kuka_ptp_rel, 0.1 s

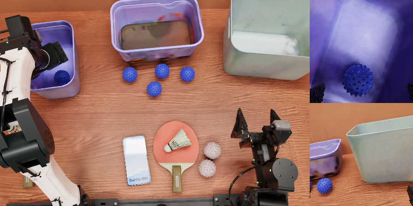R joints -7 1 0 -1 -8 9, 242 -258 183, 100 0 -3, -1 -99 -16, 93. L joints 16 116 94 -46 5 -13, 463 362 111, 38 2 -92, 43 -89 16, 81. Camera 20 34 893, 35 -1 -94, -3 -100 0

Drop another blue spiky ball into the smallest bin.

L: PTP_REL {A1 -0.07, A2 -0.45, A3 0.05, A4 -0.32, A5 0.18, A6 0.19}
